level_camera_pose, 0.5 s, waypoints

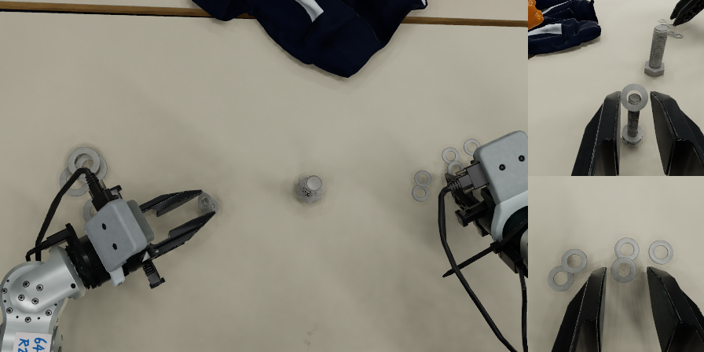R 221 665 90, -28 75 60, 91 1 42, 26. L -70 619 50, 84 27 47, 49 -1 -87, 18. Camera 683, 0 99 13, 100 0 0
R555666273472575560591501542026 L483655263584527547549499413018

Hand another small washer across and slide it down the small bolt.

R555666273472575560591501542025 L483655263578544544550498413000
